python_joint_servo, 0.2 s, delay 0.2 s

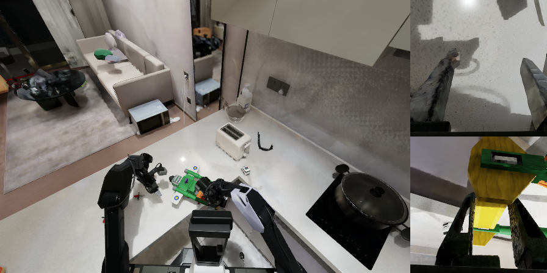R joints 48 133 -103 47 -25 -113, 343 -45 81, 32 -14 -94, 35 94 -2, 29. L joints 0 123 -96 57 -18 52, 372 277 107, -5 -32 -95, -78 -58 24, 66. Camera -50 2 966, 70 3 -72, 4 -100 0
right.servo_j([0.845, 2.325, -1.799, 0.817, -0.436, -1.981])
right.gripper.move(0.029)
left.servo_j([-0.006, 2.141, -1.671, 0.990, -0.321, 0.901])
left.gripper.move(0.066)

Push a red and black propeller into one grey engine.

right.gripper.move(0.017)
left.servo_j([0.422, 2.393, -1.860, 1.209, -0.645, 1.672])
